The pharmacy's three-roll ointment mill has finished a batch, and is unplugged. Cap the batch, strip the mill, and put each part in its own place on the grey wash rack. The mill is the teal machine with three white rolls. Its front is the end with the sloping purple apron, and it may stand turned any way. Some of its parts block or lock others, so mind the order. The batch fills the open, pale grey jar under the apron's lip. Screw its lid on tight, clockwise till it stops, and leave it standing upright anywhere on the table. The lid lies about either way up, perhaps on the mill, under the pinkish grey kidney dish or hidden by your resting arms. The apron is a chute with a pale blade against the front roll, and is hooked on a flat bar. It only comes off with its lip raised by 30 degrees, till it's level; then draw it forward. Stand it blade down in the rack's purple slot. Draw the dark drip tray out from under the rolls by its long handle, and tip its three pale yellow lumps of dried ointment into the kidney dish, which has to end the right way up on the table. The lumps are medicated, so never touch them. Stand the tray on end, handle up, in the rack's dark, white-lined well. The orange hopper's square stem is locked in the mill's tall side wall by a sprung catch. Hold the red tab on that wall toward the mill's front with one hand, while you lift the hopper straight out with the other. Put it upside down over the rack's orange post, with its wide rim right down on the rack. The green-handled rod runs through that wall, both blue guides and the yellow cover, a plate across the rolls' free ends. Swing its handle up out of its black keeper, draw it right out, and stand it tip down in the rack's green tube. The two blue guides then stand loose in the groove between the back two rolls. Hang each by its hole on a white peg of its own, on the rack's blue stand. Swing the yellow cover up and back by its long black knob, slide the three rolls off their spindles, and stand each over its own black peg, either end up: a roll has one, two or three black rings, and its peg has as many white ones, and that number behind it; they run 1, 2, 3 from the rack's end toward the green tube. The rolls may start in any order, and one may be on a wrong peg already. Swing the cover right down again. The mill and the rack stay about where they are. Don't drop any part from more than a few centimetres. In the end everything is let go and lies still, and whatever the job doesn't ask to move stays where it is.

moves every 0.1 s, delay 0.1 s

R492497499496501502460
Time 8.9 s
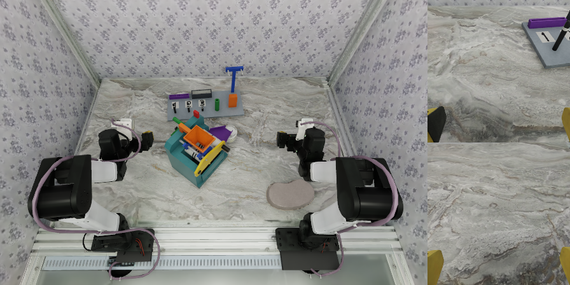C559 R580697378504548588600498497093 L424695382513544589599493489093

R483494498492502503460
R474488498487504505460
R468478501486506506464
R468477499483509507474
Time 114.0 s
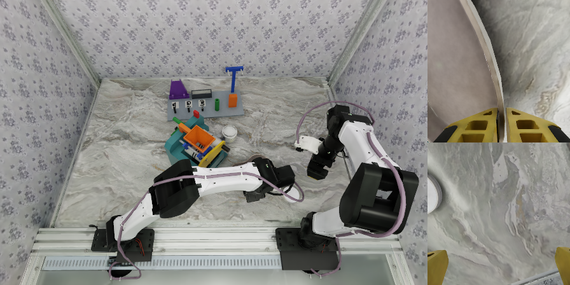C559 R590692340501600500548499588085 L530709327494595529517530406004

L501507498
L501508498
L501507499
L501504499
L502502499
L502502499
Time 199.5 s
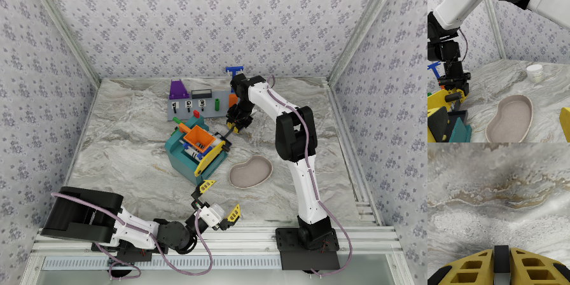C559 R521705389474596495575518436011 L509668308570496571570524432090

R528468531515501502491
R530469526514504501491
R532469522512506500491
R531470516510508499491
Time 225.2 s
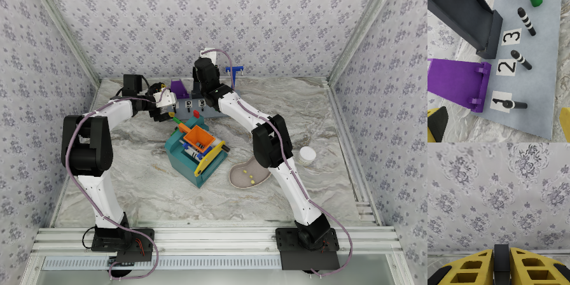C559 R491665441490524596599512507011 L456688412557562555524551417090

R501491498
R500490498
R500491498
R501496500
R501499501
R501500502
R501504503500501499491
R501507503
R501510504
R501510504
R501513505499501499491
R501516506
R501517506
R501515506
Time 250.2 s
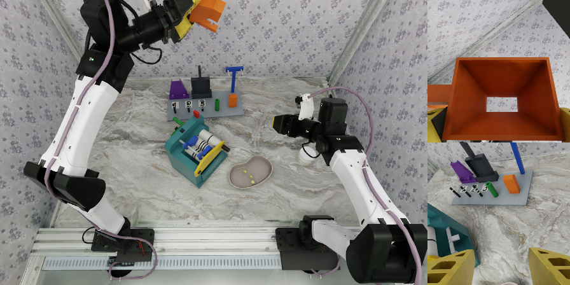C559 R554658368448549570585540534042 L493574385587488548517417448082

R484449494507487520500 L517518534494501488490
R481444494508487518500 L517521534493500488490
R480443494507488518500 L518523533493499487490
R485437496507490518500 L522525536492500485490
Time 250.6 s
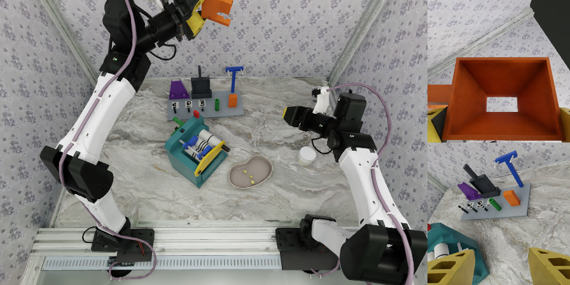C559 R560649369448542574581550529042 L498575391586477546504413450082

R482447495507489515500 L519528533492500489490
R479448496507489515500 L518532532491499489490
R478448497506490516500 L518532530491499488490
R481440499506492517500 L522532528492499485490
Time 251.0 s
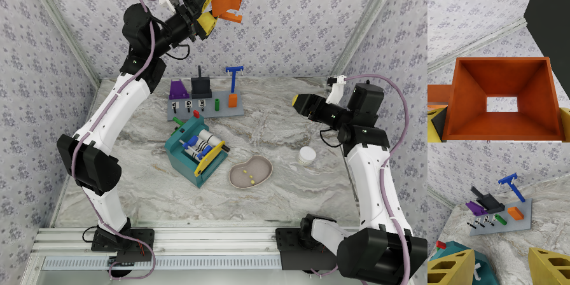C559 R564636371450535579578558524042 L504578397582467547490412454082

R479448498507490514500 L519532526492499489490
R478451501506490515500 L520537525491499488490
R478454504504491517500 L521538522490499487490
R479449507505492518500 L523538519491499485490
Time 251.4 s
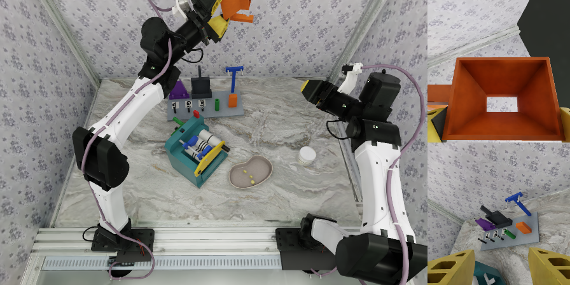C559 R566625372452529583575563521042 L509581399578459547479412458082

R476449511506493518500 L529544513490500483490
R474452515506493517500 L532548507489500481490
R472460514507491514500 L525543507490499485490
R468468514508488510500 L523540499491499485490
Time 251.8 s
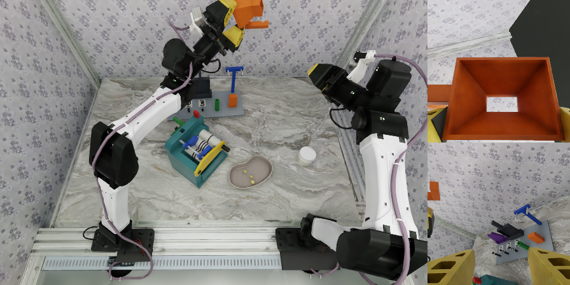C559 R569615377456523587566574513042 L520589397571448548461415465082

R464474513509486506500 L519537493492498485490
R462476513509486504500 L519537489492498485490
R464476509510486503500 L516535495493498490490
R467475504511486503500 L513534498493498492490
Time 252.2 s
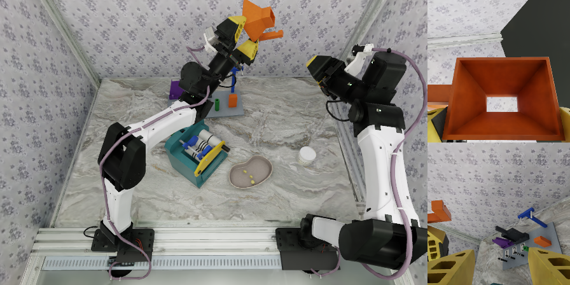C559 R567615380456523587563577511042 L526592391563440550449420469082

R469474500511485502500 L509534501493497494490
R468474499511485502500 L511536501493498496490
R468475499511484502500 L514537500493499498490
R468477499511484502500 L515536501493499500490
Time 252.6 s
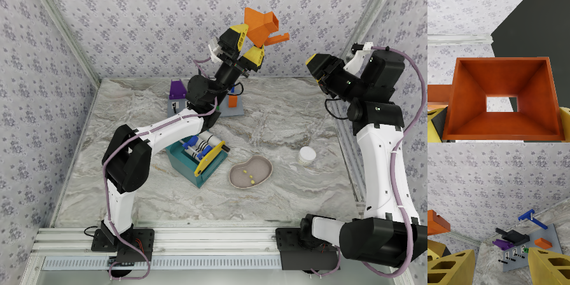C559 R566614381457523587563577511042 L527593386556435551441425470082

R472479499510486502500 L514537504493499501490
R478480497509488502500 L513537507493499502490
R485482496508490501500 L513537507494499503490
R490486496507493501500 L514538506494499503490
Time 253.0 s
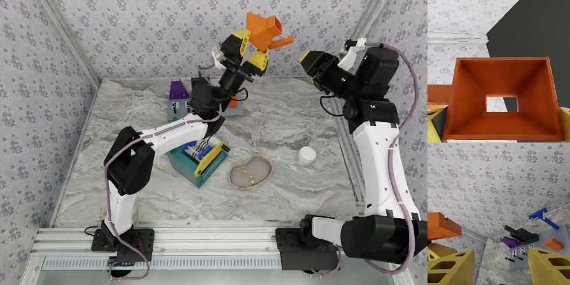C559 R561610382449517584561577521042 L528593382552432552436429470082

R493492498504495501500 L516540506494500504490
R496498499501497500500 L516539508494500505490
R498502499 L515538511494500506490
R500503500 L513537513494500507490
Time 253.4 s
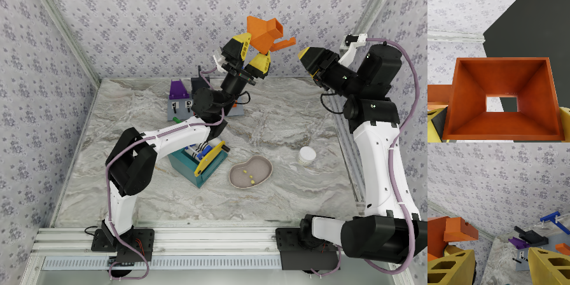C559 R559608381445513583559576527042 L528593380550431552434430470082

R501503500 L513537514494500507490
R501503500 L514538514494500507490
R501503500 L514537514494500507490
R501503500 L513534513494500507490
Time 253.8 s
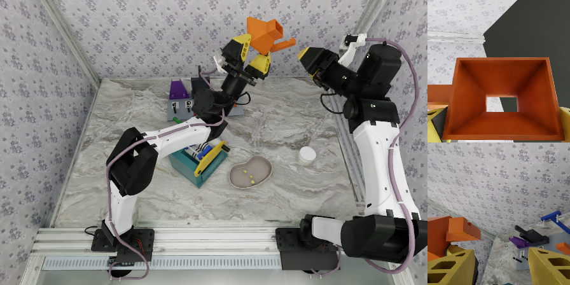C559 R559608381445513582559576527042 L530597381551432553436429472082

R501503500 L508523508496500505490
R501503500 L503509504498500503490
R501503500
R501503501 L500498501
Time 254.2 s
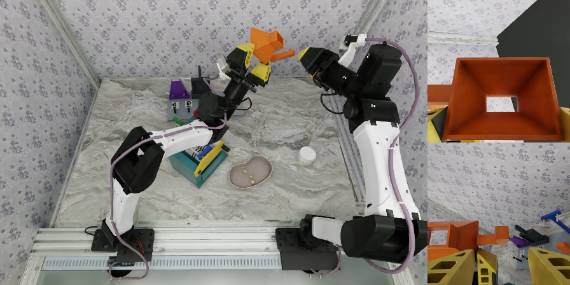C559 R559608381445514582559576526042 L532603383553436555438426474082

R501502501 L500498501
L499498501
L499497500
L498496499
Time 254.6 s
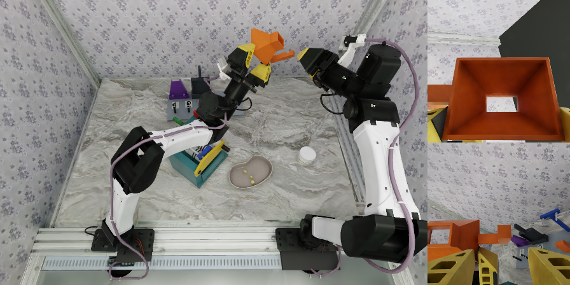C559 R559608381445515582559576526042 L532604384554437556439425475082

L499495498
L498495498
L498495498
L498495499
L498495498
R498501503 L499495498
R495502507501501500500 L499495498
R493503510 L499495498
R493503513 L498495498
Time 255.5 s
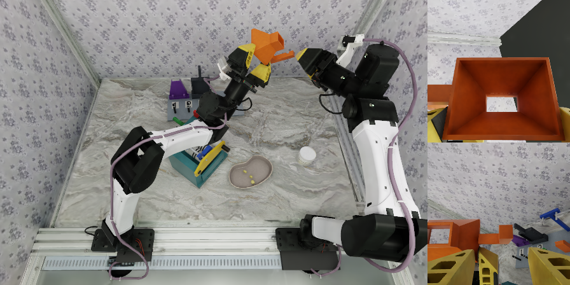C559 R558609382445515582559576526042 L532604384554438556439424475082

R495501514 L498495498
R495500515502502501500 L499495498
R495498513503502501500 L499495498
R496495512504502501500 L499496498
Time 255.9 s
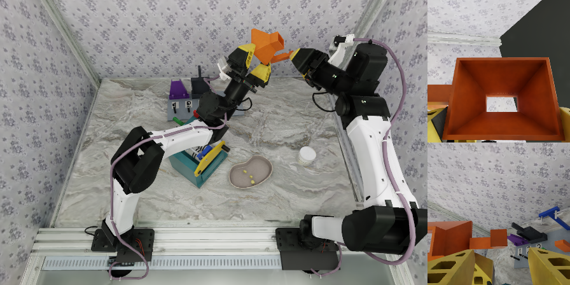C559 R555613386445518582560576524042 L532604384554438556439424475082

R497493510504502502500 L498496499
R497493510504502502500 L498496499
R496494510503502502500 L499496499
R496494510503502502500 L499496498
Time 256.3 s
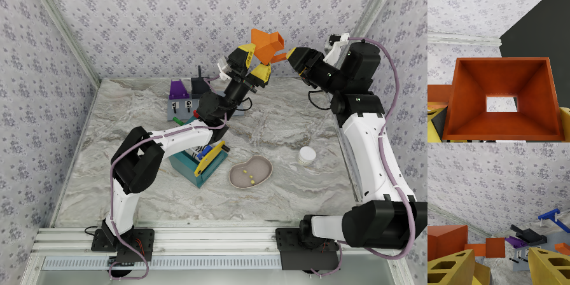C559 R554613388445517582561576524042 L532604384554438556439424475082

R498493508503501502500 L499496498
R500491505503501502500 L499496498
R501489503504501502500 L499496499
R501488502504501503500 L499496499
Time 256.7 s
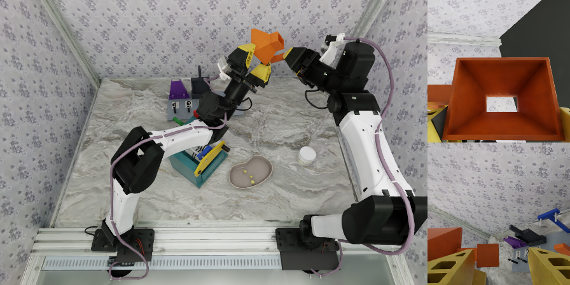C559 R553615390446518582561576524042 L532604384554438556439425475082

R501489502504501503500 L499497499
R500490502503501503500 L500498499
R500492502502501502500 L500498499
R500495501
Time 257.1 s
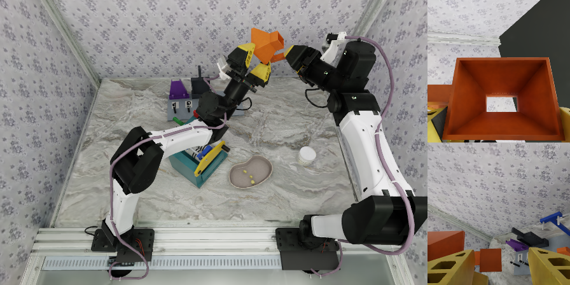C559 R553613390446515583560576525042 L532604384554437556439425475082

R500496501
hold
hold
hold
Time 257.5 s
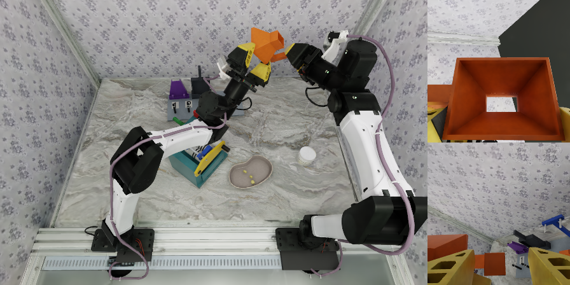C559 R553611390446514583559576526042 L532603383554437556439425475082

R500502500
R500502500
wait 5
R500502500500500500460
R500502500500500500460
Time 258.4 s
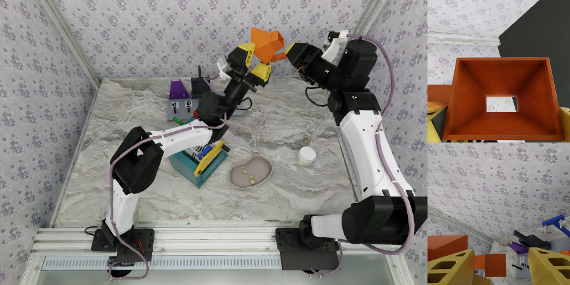C559 R553611391446514583559576526030 L532603383554437556439425475082

R500502500500500500482
R501502500500501500488
R501502500500500500488
R501503500500500500488
R501503500
R501502500
R501502500
R501503500
R501502500
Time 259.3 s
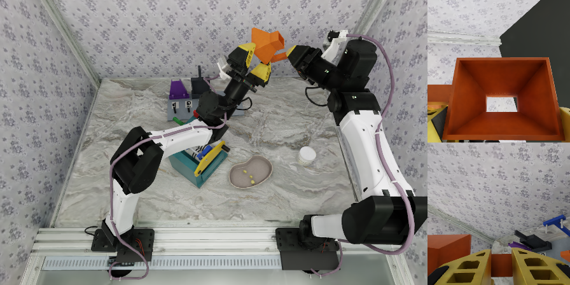C559 R553611390446513583559576526014 L532604384555438556440424475082

R500502500
R500502500
R500502500
R500502500
R500502500
R500502500
R500502500
R500502500
L499499500500500499514
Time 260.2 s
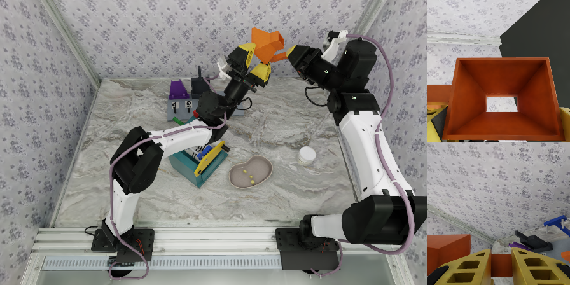C559 R553611391446513583559576527014 L532604384555438556440424474082

R500502500 L499499500500500499512
R500502500 L499499500500500499511
hold
hold
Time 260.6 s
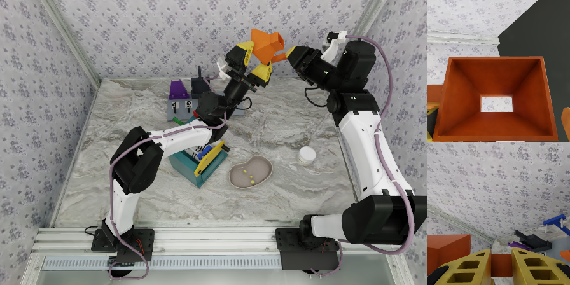C559 R553612391446513583559577526014 L532603383554437555439425474093

hold
L497507490
L494513479499500502500
L492519472497501504500
L493520468496501506500
R501498501 L489518478494501509500
R502498501 L484519489492500511500
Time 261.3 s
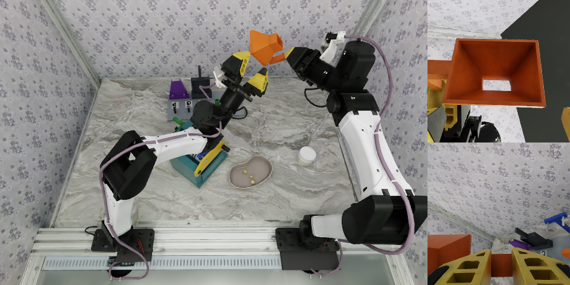C559 R552612390445514582559576526014 L528605374556439556439424477093

R497508510500502495490 L481528499488500516500
R493518520499503490490 L483543506483501522500
R494520521499503489490 L491552514482502523500
R491524522499502487490 L495558515480503525500
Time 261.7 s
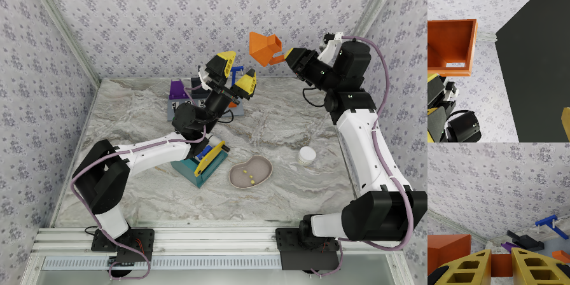C559 R552619395449520584565573522014 L516600370558443558443421479093

R493522521501502485490 L499563514479504526500
R492521522502501483490 L497567512477505527500
R491526522502501482490 L494565511478505526460
R492529520502501482490 L492564510478505525460
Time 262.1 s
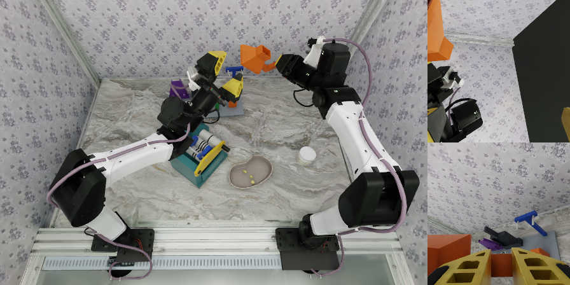C559 R550630402455531584576563518014 L511604372565457563454412488074

R492530519502501482490 L492567509477505526467
R492533517502501483490 L492569508476505526486
R492537516501501483490 L491571507476505526493
R491540515501501483490 L490571506476505525500
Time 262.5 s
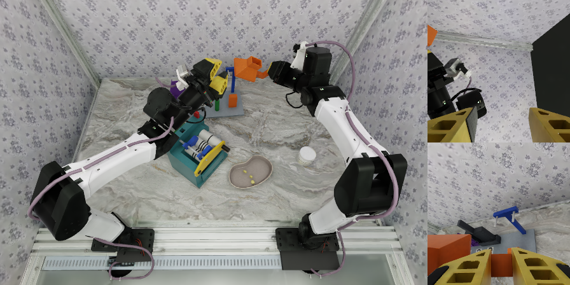C559 R549642406462540583586549515014 L505608373571474565466406499040

R493528512502500488490 L496567505479504521500
R493527513502501488490 L495565504479504521500
R492527515503501487490 L492563502480505522500
R489533517503501485490 L485559502480504523500
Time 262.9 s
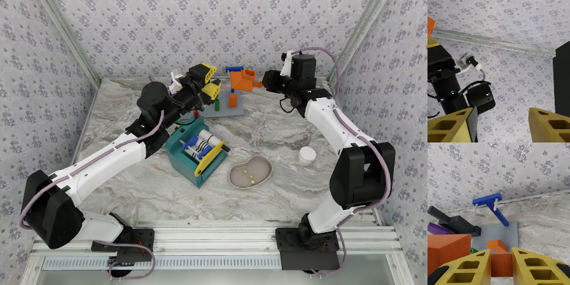C559 R548652409469547582592538513014 L502615374575489566477403510040

R490527514503501489490 L488548501484504518500
R491527516502501488490 L489543499484504518500
R491525521503502487490 L488544498484505519500
R488527526504502486490 L483545498483505520500
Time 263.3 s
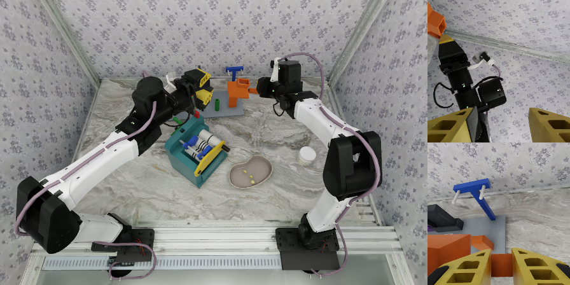C559 R545664412477554581596525511014 L498622375576506565489403521040

R486522535504503485490 L480546497482505520500
R487510543506503485490 L480548495481505521500
R489499548508503485490 L481549494480505521500
R493493533507502490490 L477552493478506522500
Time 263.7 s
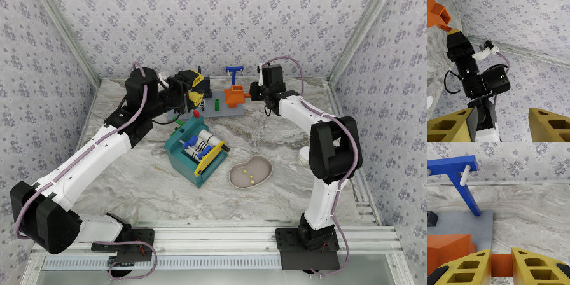C559 R542676423489558581599506509014 L491626376574524563504405531040

R496494516504502494490 L473557493475506524500
R497495505502501497490 L470564494472506526500
R496494504 L470572493469507527500
R494494504 L479570490472507522500
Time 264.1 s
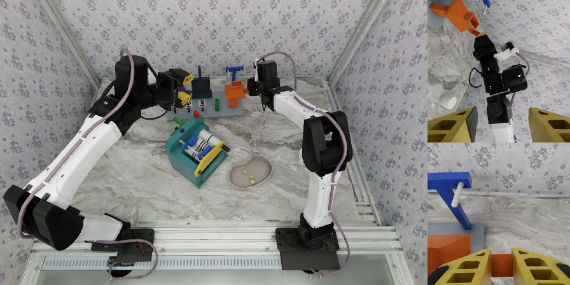C559 R543676426494557582600500508014 L482629377568543559520411541040

R493494504 L477570487472507522500
R494496504 L474566485471507522500
R496499502 L468563488470507524500
R498502501 L464565487469506525500
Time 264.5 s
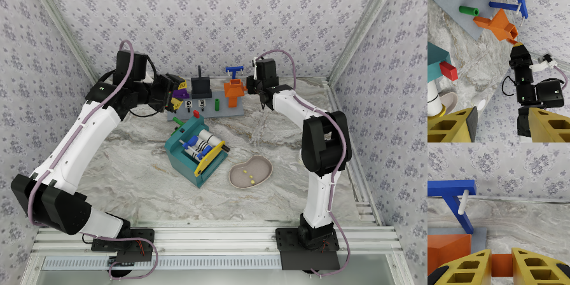C559 R541674427493555583600500508014 L475638379561562550535423553040

L463568483468506525500
L464567480468506524500
L471558479472505519500
L476554479475504516500
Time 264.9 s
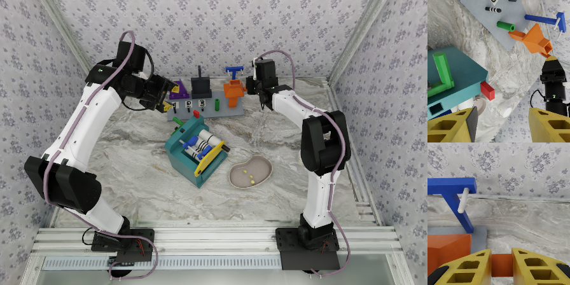C559 R541675427493556583600500508014 L468646380550577539548437562040

L481551480477504514500
L484548483479503512500
L486545485480503510500
L489542485482502509500
